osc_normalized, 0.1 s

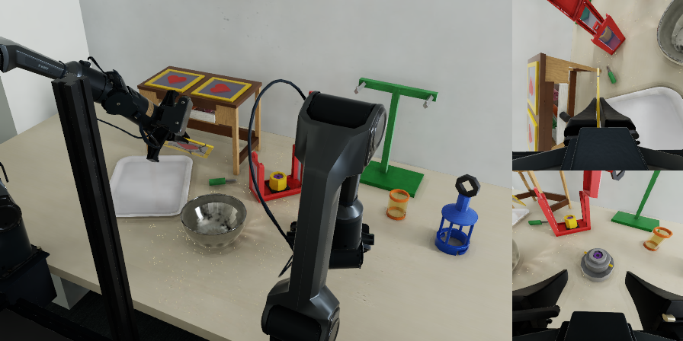R 319 -232 50, 77 34 -55, 40 -92 -1, 99. L 375 141 149, 65 -22 -72, -75 -11 -65, 4. Camera -442 -448 706, 75 37 -54, 44 -90 0

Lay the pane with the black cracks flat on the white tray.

[0.000, 0.000, 0.000, 0.000, 0.000, 0.000, -1.00, -0.019, 0.075, -0.033, 0.031, -0.045, -0.044, 1.00]
